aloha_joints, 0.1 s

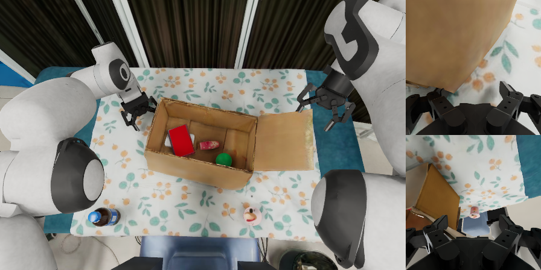R joints 5 39 -26 -77 22 73 -38, 545 -331 231, -56 32 -77, -49 -87 0, 85. L joints 4 53 -1 -78 -15 103 112, 609 230 25, -43 -29 -85, -56 83 0, 85. Camera 256 -13 839, 36 2 -93, 4 -100 -1
[0.069, 0.926, -0.009, -1.369, -0.265, 1.802, 1.959, 1.00, 0.083, 0.675, -0.448, -1.351, 0.383, 1.268, -0.669, 1.00]

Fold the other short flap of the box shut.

[0.079, 0.916, -0.004, -1.361, -0.256, 1.778, 1.967, 1.00, 0.090, 0.659, -0.440, -1.338, 0.382, 1.243, -0.641, 1.00]
